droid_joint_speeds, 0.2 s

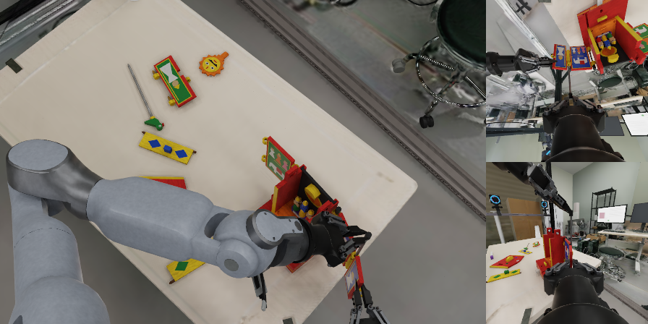R joints -64 69 5 98 12 -7 -30, 466 52 153, 59 78 -21, 80 -61 0, 8. L joints 24 -32 22 -129 88 -37 48, 493 95 292, 71 -31 -63, 39 92 0, 10. Camera 106 -6 1335, 28 31 -91, 74 -67 0

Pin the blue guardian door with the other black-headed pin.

[0.00, 0.00, 0.00, 0.00, 0.00, 0.00, 0.00, 1.00, 0.00, -0.02, 0.03, 0.07, 0.03, -0.02, -0.04, 1.00]
